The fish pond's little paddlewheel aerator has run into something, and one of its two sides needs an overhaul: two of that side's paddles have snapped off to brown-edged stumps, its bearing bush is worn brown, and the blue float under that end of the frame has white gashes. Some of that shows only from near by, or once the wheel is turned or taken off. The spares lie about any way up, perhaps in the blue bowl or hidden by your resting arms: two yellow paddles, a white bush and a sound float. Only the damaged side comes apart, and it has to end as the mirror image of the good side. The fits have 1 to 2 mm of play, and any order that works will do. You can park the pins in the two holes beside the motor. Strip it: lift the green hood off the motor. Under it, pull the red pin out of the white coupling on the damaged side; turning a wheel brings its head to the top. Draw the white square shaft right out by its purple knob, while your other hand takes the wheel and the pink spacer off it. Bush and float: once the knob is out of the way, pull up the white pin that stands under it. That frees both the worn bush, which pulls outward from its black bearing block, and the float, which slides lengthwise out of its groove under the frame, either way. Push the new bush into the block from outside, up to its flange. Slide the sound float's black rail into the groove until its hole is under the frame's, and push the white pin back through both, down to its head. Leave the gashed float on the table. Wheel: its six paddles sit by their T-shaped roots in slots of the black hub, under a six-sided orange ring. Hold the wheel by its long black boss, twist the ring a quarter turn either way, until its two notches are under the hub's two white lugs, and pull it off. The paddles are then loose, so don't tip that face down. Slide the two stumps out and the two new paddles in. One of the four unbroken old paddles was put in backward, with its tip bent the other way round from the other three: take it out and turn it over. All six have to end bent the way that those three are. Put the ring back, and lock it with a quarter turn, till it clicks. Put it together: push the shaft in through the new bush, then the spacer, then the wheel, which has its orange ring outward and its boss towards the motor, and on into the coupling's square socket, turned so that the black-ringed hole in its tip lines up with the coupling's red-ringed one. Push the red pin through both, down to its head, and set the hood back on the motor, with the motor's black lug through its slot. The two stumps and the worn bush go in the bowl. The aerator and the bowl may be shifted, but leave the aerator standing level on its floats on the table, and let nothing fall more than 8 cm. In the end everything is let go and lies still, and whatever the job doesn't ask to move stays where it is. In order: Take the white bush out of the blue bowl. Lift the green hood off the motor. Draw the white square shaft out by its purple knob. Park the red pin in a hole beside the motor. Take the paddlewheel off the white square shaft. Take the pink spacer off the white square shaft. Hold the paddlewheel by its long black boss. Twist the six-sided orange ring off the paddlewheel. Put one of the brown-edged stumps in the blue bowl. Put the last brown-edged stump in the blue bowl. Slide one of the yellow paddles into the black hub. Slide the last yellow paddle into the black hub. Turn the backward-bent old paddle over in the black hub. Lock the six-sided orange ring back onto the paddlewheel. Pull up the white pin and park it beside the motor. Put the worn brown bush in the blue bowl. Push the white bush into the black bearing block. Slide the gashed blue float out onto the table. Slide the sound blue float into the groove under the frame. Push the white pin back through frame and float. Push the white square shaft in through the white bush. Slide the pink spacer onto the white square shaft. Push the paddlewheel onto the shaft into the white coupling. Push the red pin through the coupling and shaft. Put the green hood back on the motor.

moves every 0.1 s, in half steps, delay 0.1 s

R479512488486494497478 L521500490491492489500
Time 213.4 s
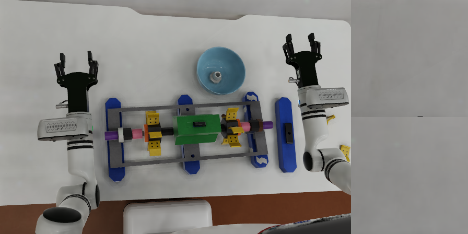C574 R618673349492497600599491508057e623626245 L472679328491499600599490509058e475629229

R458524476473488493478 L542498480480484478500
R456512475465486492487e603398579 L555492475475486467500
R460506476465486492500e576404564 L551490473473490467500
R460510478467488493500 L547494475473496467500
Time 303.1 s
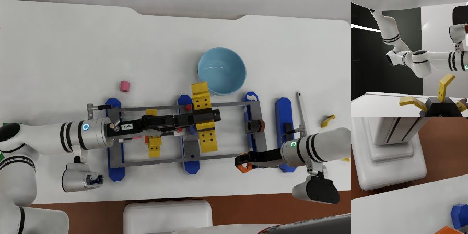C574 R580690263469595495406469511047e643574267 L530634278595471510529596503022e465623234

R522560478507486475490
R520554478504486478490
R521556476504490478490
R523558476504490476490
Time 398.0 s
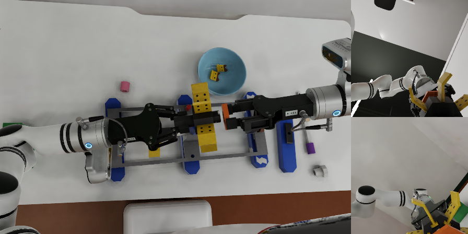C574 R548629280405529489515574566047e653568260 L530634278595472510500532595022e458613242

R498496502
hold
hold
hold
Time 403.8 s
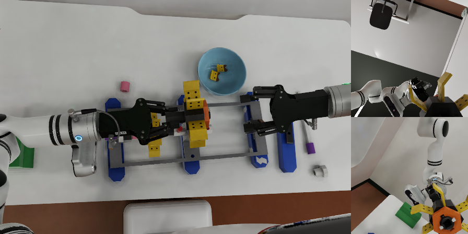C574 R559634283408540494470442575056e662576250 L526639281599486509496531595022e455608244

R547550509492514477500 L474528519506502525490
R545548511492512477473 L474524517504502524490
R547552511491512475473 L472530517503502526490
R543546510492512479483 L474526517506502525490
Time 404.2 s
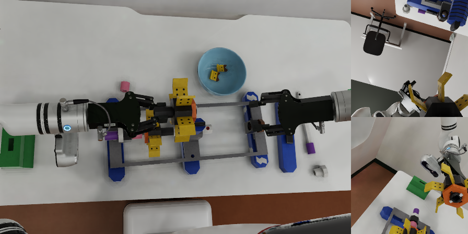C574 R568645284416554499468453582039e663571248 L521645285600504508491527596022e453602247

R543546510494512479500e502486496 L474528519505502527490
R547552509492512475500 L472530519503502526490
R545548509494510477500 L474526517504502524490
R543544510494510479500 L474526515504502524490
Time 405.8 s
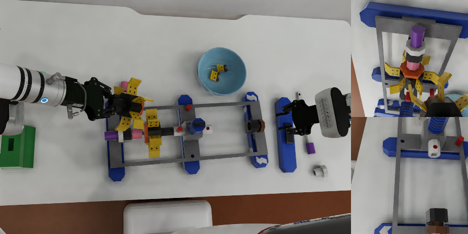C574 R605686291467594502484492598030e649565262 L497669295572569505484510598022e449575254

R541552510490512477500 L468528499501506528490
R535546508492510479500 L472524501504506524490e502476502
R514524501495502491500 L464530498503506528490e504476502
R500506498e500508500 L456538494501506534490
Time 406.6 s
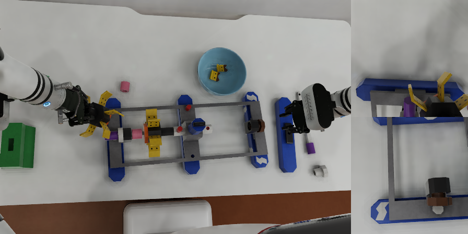C574 R613695293480598499490500600030e642569268 L478685292532595501489503599022e456564260

L457540490500512538490
L459540486500512538490
L467544491501512532490
L475544491500510524490
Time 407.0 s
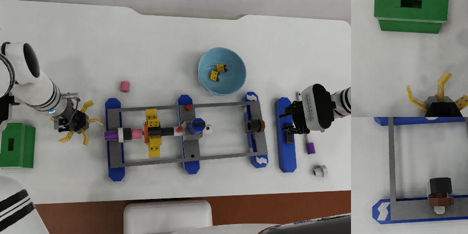C574 R613695293480598498490500600030e642569268 L469692290509600500493501600022e464562265

L483536492498508518490
L494532497499506510490
L502530502
L500528500
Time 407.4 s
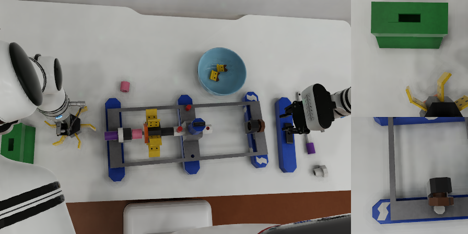C574 R613695293480598498490500600030e642569268 L466699289498600499496500600022e472567269

L498524496
L500520498
L500518498
L502512500
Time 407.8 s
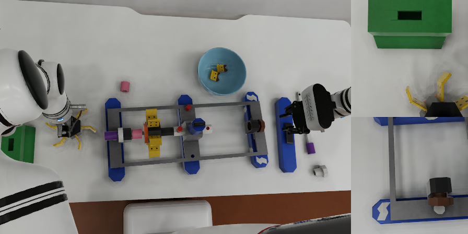C574 R613695293480598498490500600030e642569268 L466703289498600499496501600022e472571269

L502510500
L502512500
L500516500
L502512498
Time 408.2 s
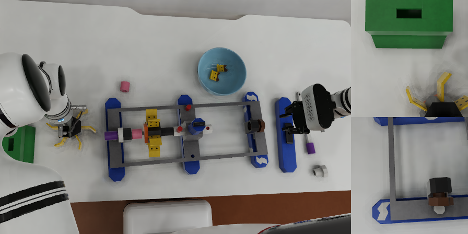C574 R613695293480598498490500600030e642569268 L466706289498600499496500600022e472573269

L502504498
hold
hold
L502502498500500500515
L500502498500500500515
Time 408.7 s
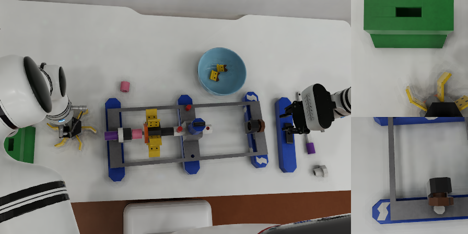C574 R613695293480598498490500600030e642569268 L466706289498600499496501600022e472574269

L500502500500502500513
L500500500
hold
hold
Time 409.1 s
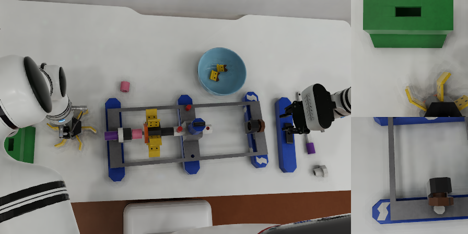C574 R613695293480598498490500600030e642569268 L466706289498600500497500600035e472573269

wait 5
R478518500 L500486500
R460532498502502500500 L500474500
R450534495 L498470504
R466522497 L498478504
R480522500 L498478504
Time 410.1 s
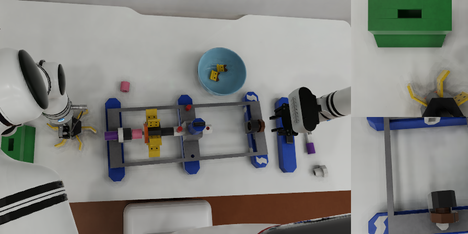C574 R607700293480598499492499600030e638572270 L467703289498600499497501600035e472570269

R488524499 L498476504
R488524495 L496478504
R492522495 L496482502
R494518497 L496484502
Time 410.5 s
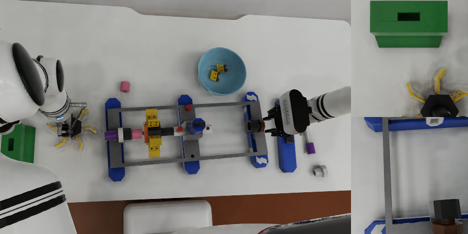C574 R604705293480598500492499600030e635576271 L467698289498600499497501600035e472566269

R494514497 L498486502
R494514497 L498492502
R494516499 L498496502
R494516497 L496498500
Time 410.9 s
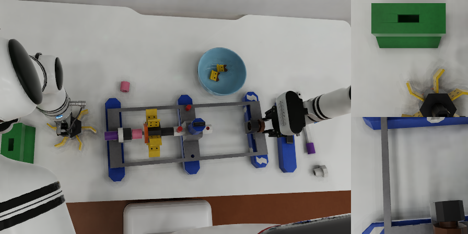C574 R604707293480598500492499600030e635578272 L467697289498600499497501600035e472564269

R494508497 L496498500
R496504498 L498500502
R498502500500498500494 L498500504
R498500500500498500494
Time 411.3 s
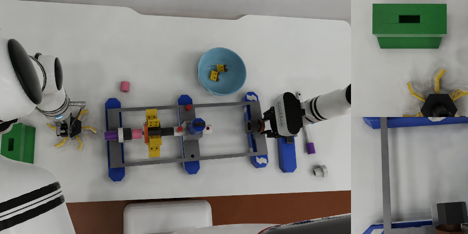C574 R603709293480598500492499600029e634580272 L467697289498600499497501600035e472564269

R498500498500500500488
R498500498500500500488
R500500500500500500488
R500500502500500500491
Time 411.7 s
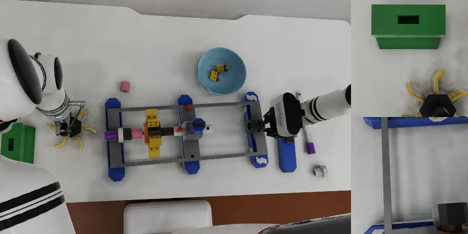C574 R603709293480598499492499600015e634580272 L466697289498600499497500600035e472564269

R500500500500500500492
R500500500500500500495
R500500500500500500495
R500500500500500500504
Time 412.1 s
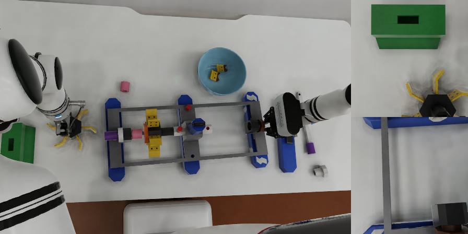C574 R603709293480598499492499600014e634580272 L466697289498600499497500600035e472564269

hold
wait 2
R500486500
R500472500
R504462502
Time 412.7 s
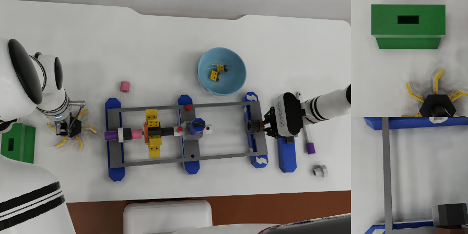C574 R603707292480598499491499600014e634578272 L466697289498600499497500600035e472564269

R504462502
R518446504
R532428505
R519408508
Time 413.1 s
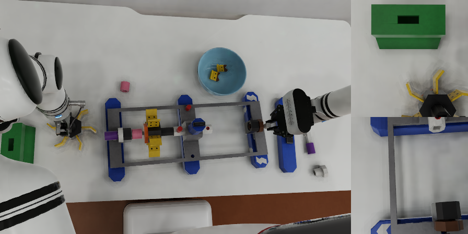C574 R605698292480598499491500600014e636570271 L466697289498600499497500600035e472564269

R499396506
R468420497
R451450489
R442466480
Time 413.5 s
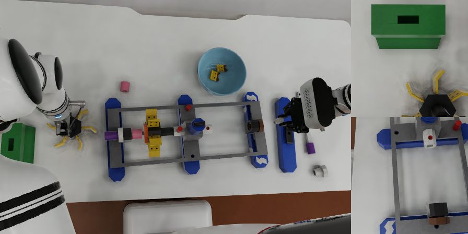C574 R603682291480598499493500600014e636555268 L466697289498600499497500600035e472564269

R440478482502496498500
R434488479
R428494477
R430498475
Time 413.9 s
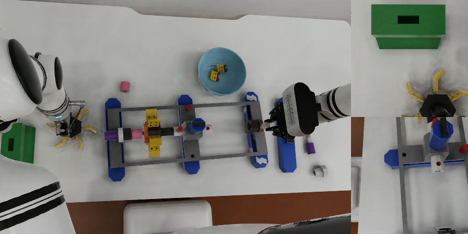C574 R590678286481598500492499600014e626549270 L466697289498600499497500600035e472564269

R430502473
R433504471
R433510471498498498500
R433514471
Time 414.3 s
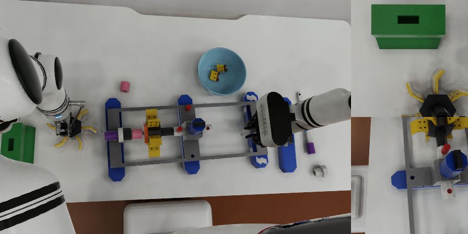C574 R577678281481598499492499600014e612548271 L466697289498600499497500600035e472564269

R432516473
R440528474
R442538476
R448542475
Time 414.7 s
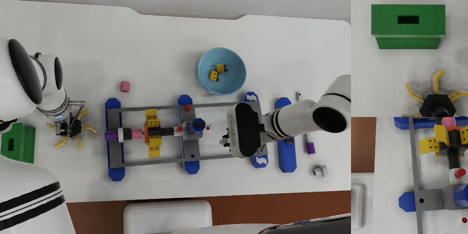C574 R562684276482598499492499600014e596551271 L466697289498600499497500600035e472564269

R452548477
R462550480
R470546483
R477538486
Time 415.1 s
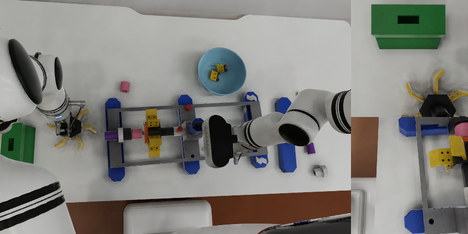C574 R555691273482598499491499600014e586558270 L466697289498600499497500600035e472564269

R487522489
R497520492
R498522498
R498524496
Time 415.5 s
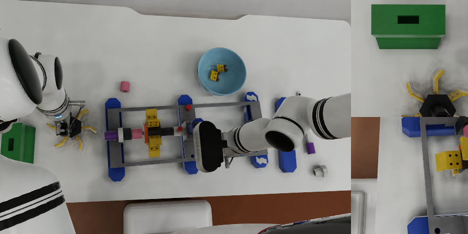C574 R552696272482598499491499600014e582563270 L466697289498600499497500600035e472564269

R498520496
R498518496
R498516498
R498516496
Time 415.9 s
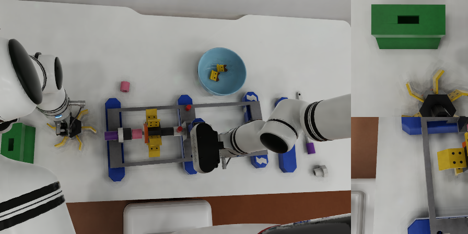C574 R552700272482598499491499600014e582566270 L466697289498600499497500600035e472564269

R500516496
R500510496
R500504498
hold
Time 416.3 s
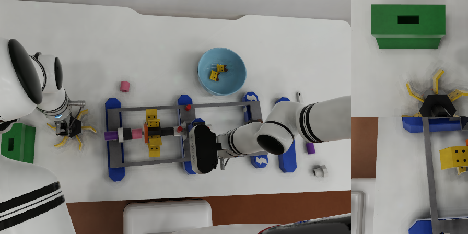C574 R551702271482598499491499600014e581569270 L466697289498600499497500600035e472564269

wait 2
R500506498
R500512500
R500512500
R500508498
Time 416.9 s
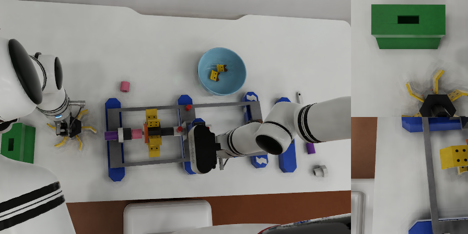C574 R551703271482598499491500600014e581570270 L466697289498600499497500600035e472564269

R502506498
R502508500
R500508500
R500508500
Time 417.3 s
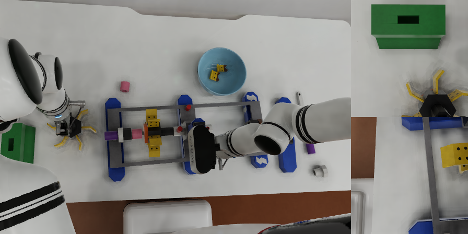C574 R551705271482598499492500600014e581571270 L466697289498600499497500600035e472564269

R500510500
R500512500
R500510500
R500512500
